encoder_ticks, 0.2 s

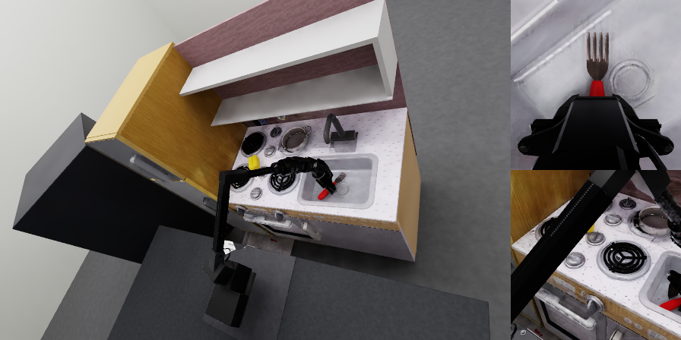R joints -23 53 -5 4 42 8, 361 -154 -53, -1 1 -100, -55 -83 0, 36. Camera -1 -503 731, 38 61 -69, 30 -79 -54
1789,2653,1994,2089,2526,2142,36

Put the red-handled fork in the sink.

1786,2594,2017,2086,2557,2144,36
